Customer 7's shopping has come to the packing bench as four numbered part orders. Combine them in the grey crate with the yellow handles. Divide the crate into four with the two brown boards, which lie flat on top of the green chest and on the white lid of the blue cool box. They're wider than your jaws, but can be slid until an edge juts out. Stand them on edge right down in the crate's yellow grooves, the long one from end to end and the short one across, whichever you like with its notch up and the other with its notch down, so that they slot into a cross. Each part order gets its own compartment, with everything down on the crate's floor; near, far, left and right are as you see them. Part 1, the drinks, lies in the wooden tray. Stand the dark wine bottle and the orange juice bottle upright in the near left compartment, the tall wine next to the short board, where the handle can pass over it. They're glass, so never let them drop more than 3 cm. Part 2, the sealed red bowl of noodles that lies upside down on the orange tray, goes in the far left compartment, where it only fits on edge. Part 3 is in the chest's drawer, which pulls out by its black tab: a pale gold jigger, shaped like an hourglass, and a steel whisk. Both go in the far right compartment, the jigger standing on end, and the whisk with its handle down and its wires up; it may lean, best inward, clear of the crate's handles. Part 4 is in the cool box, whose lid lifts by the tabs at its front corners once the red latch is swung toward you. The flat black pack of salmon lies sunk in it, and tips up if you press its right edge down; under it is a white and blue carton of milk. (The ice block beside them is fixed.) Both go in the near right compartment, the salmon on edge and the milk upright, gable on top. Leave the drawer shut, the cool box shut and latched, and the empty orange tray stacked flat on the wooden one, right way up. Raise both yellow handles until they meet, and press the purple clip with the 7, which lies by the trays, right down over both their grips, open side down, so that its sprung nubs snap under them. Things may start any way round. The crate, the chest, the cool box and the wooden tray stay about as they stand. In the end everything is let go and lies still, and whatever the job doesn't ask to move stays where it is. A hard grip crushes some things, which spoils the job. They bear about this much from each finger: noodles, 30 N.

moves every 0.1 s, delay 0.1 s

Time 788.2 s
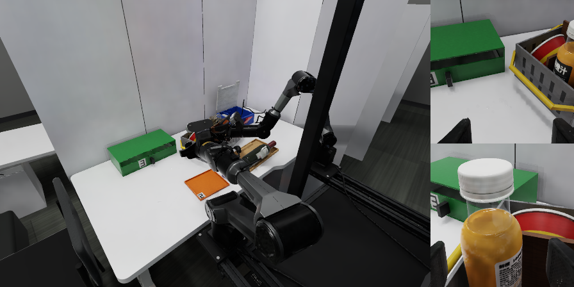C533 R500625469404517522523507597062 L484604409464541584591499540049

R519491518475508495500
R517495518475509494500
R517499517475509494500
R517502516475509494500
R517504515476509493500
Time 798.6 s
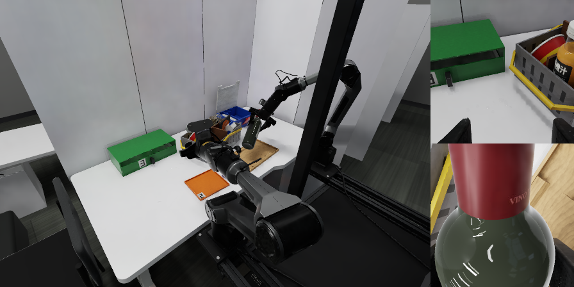C533 R550631492459588526588546484061 L484604409464541584591499540049

R465438518525485519490
R465435515525484519490
R465432512525484519490
R465430510525484520490
R466428506525484520490
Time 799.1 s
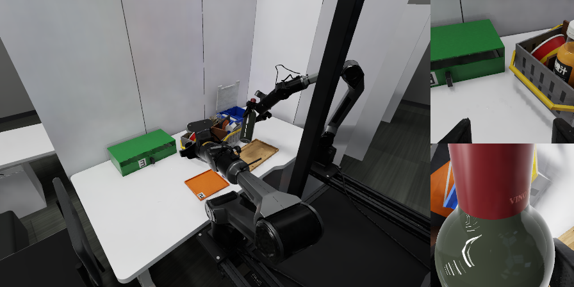C533 R543621496445575536583553514061 L484604409464541584591499540049

R468426504525483520490
R469424500524483520490
R470423497524483520490
R472422494525482520490
R473421491525482519490
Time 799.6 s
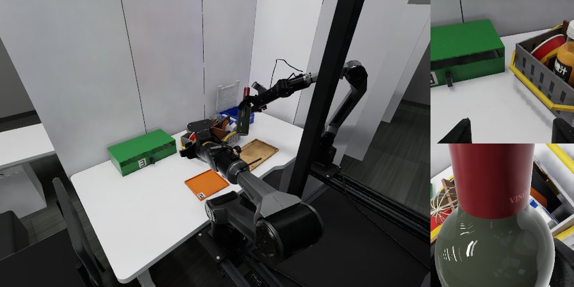C533 R535609497431560540572553545061 L484604409464541584591499540049

R474422488524482519490
R474423486524481519490
R472424482524480518490
R469425479524479518490
R466432480524479516490
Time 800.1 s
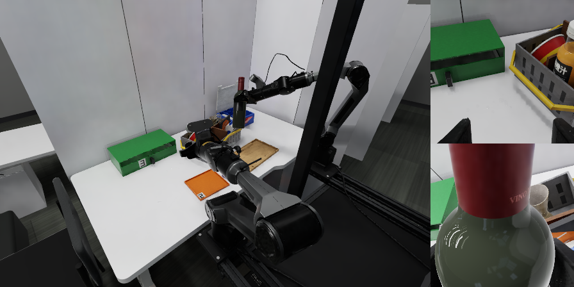C533 R528597494418544536555543572061 L484604409464541584591499540049

R464441482523480513490
R461452482523480510490
R459457481522480509490
R460460480520480509490
R464461480517481510490
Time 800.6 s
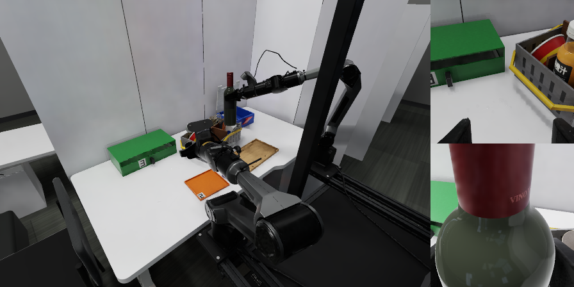C533 R514592490410536525534523591061 L484604409464541584591499540049

R469461481515483510490
R479460485511488511490
R483460486509489511490
R485460487508490511490
R485459488507491511490
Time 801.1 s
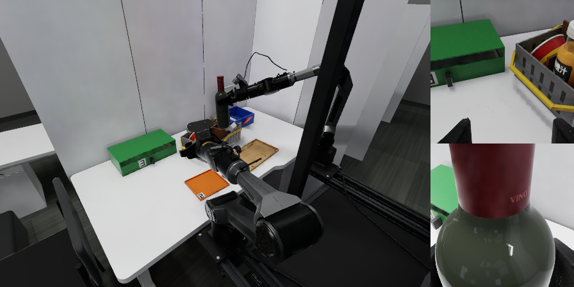C533 R506594485407535515519509598061 L484604409464541584591499540049

R486459489507491511490
R487459489506492510490
R487459489506492510490
R488459489506492510490
R489459489505492511490
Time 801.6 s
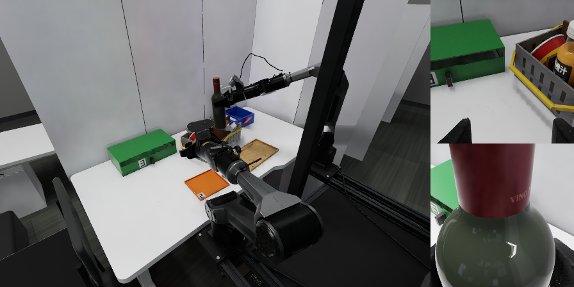C533 R501595484407535510511503599061 L484604409464541584591499540049

R492459490503494511490
R494458492502495511490
R495457494502496511490
R496456494502497511490
R496456494502497511490
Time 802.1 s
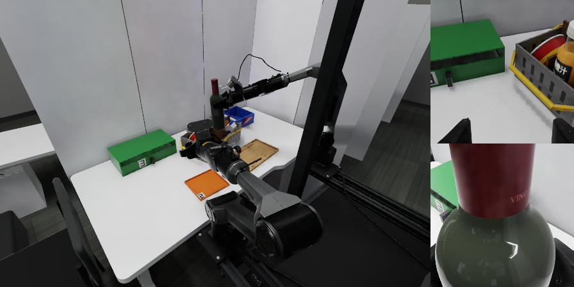C533 R500596482407535507508502600061 L484604409464541584591499540049

R496457495502497511490
R498462495502497510490
R500471496501498507490
R501483498501499504490
R501494500
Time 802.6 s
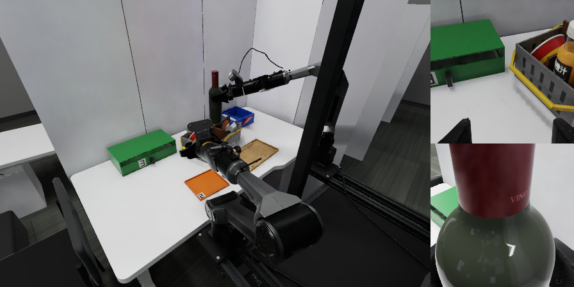C533 R499586481404527505505501600061 L484604409464541584591499540049

hold
R500503501
R500503501
R499516500
R498530500
R498542500
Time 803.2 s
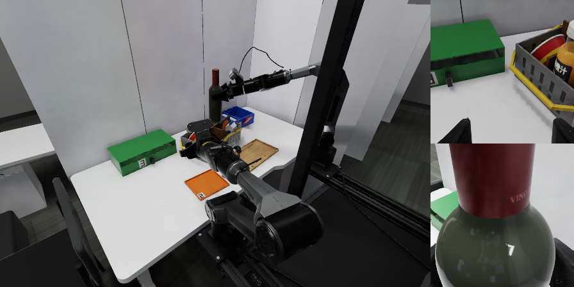C533 R499586481403525505506500600061 L484604409464541584591499540049

R496550500499499500490
R496538499
R497535500
R497534500
R497524499500499503490
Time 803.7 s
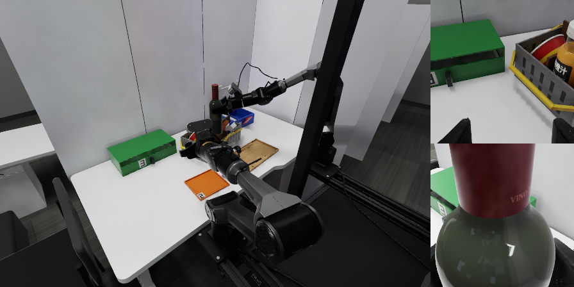C533 R499604481404528505506501600061 L484604409464541584591499540049

R498530501
R498535501
R498527500500500504490
R498529500500500503490
R499529500500500503490
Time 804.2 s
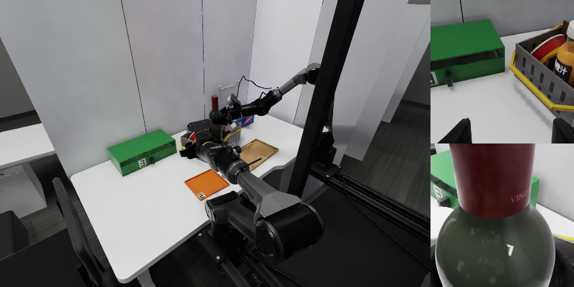C533 R499616481404529506506501600061 L484604409464541584591499540049

R498525500501499504490
R499524500501499504490
R500520500500499503490
R500517500500500503490
R501514500500500503490
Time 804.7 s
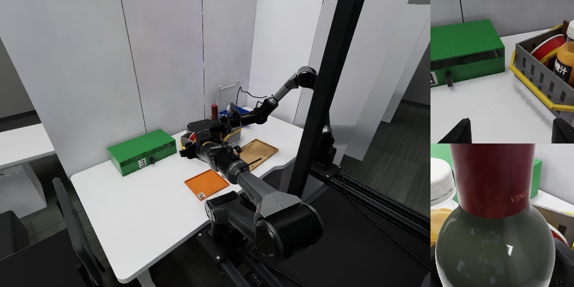C533 R498626481404529505506501600061 L484604409464541584591499540049

R501508500500500504490
R501507499500500503490
R500507499500499503490
R501508499500499503490
R501509499500499503490
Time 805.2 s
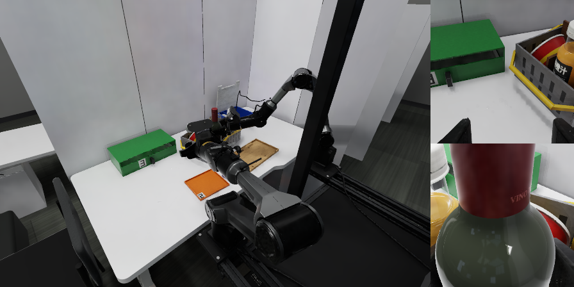C533 R498630482404528506506501600061 L484604409464541584591499540049

R501509499
R502508499
R502508500
R503508500
R503508500
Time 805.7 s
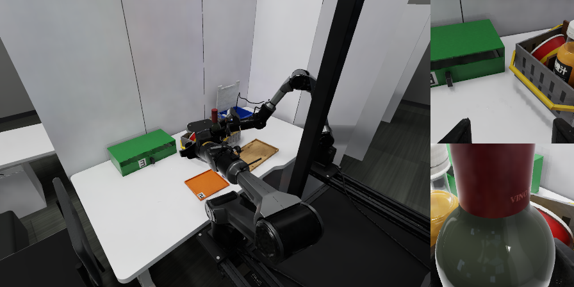C533 R498631481404526505506501600061 L484604409464541584591499540049

R503508500
R503508500
R503508499
R503507499
R502507499
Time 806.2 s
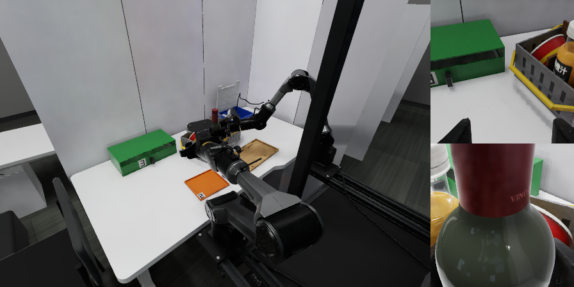C533 R498631481403524505505501600061 L484604409464541584591499540049

R502507499
R502507500
R502506500
R501506500
R501506500
R501505500
R501505500
R501505500
R501505500
R501504500
R501504500
R501504500
R501504500
R501504500
R501503500
R501503500
R501503500
R501503500500500499514 L498506502494500496477
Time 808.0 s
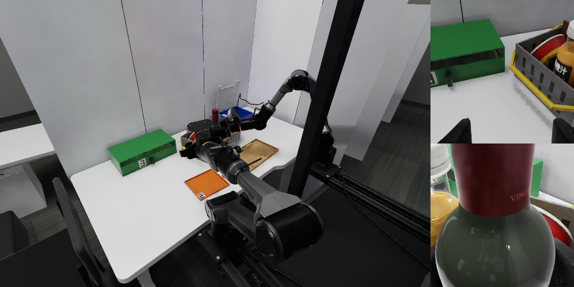C533 R498631481403523505505501600061 L484604409464541584591499540049

R501503500500500499509 L497513505488499492477
R501503500500500499508 L496517506483499489486
L497518506482499488500
R513491498 L497516504483498489500
R526483498 L498513503486498490500
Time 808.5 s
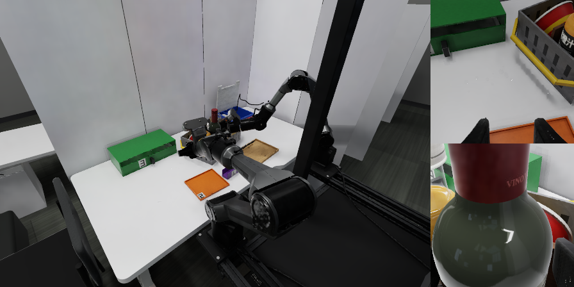C533 R499632482403525505506501600070 L483610411468559574591496542027

R534476498501500502500 L497511502487498491500
R532468506502502503500 L497511501487498493500
R527464513503505504500 L497512501487498493500
R524461519503506504500 L497512501487497492500
R516473513503504503500 L498508500491499495500
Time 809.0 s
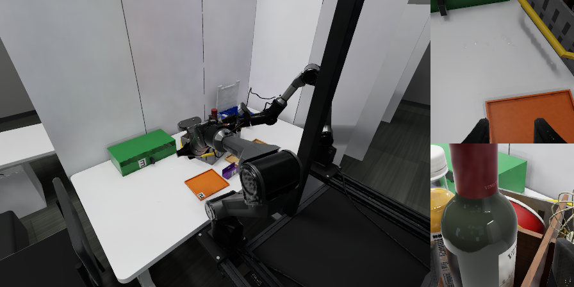C533 R511623485403524510510499600070 L481615411474575561588493546026

R513474517503506503500 L498507500491498495500
R513473522503508502500 L498508499490498495500
R515467528504510502500 L497510499488497494500
R512473523503508502500 L497508499490498496500
R509474526502509502500 L497508498490498495500
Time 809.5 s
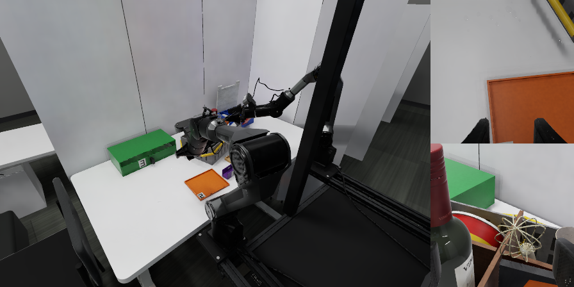C533 R517614493405522520520496598070 L481619411479584549586492550026

R507472531502510502500 L497509498489498495500
R508468538503512503500 L497510498487498494500
R506473529502510503500 L498508498490498496500
R503477531502510502500 L497508497490498496500
R501479536501510501500 L497508496489497496500
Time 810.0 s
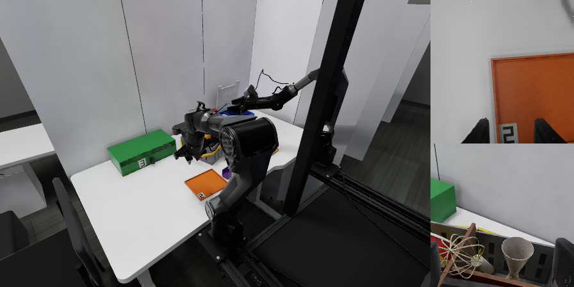C533 R520608505408522533533495594070 L480624411485592536584493553026

R500479543501511500500 L496509496487497495500
R500483533501509500500 L497507496490497496500
R499489533499509499500 L497507495490497496500
R498492537499509499500 L496508495488497496500
R498492545499510498500 L495509494486496495500
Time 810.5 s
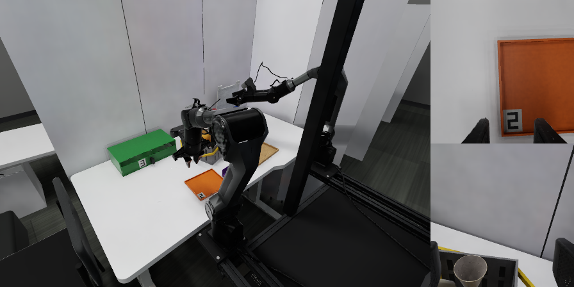C533 R520602519414523545545494589070 L479627410490597523582495557026

R498493534499508499500 L496506494489497496500
R500493534498508499500 L498503495494498498500
R500493537498509499500 L498500497497499500500
R501493544498510499500 L498499498
R501494533498508499500 L499499498
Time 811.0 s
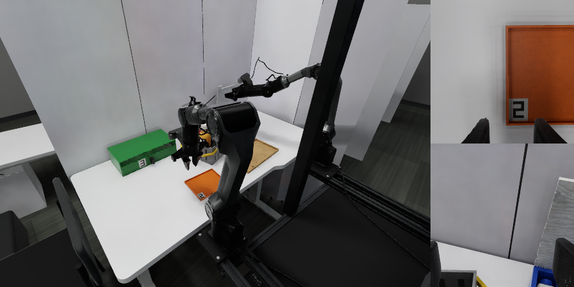C533 R520602535421528555555495583070 L478629409494599514580497560026

R503495533498508499500 L499499498
R504494536498508499500
R505493543497509499500
R504494532498507499500
R505494531497507500500
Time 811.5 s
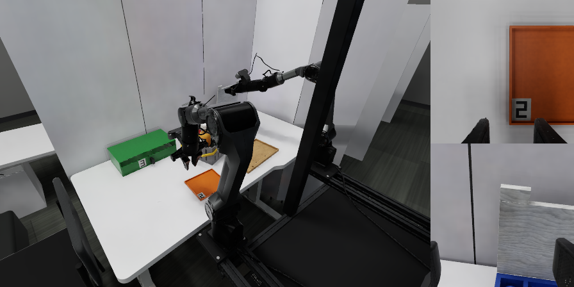C533 R522602551429533563565496576070 L478629409493599513580498560026

R506494533498507500500
R507493536497508500500
R507494529498507500500
R507495524498506500500
R505495520498505501500
